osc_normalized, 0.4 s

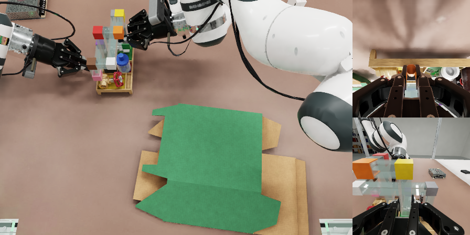R 597 153 129, 1 94 -35, 100 -1 1, 24. L 536 267 54, 2 -78 -62, 100 2 0, 16. Camera 20 -6 834, 40 -1 -92, -1 -100 1

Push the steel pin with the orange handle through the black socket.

[-0.007, -0.004, -0.012, -0.013, -0.001, -0.001, 1.00, 0.001, -0.069, -0.001, 0.000, 0.000, 0.000, 1.00]
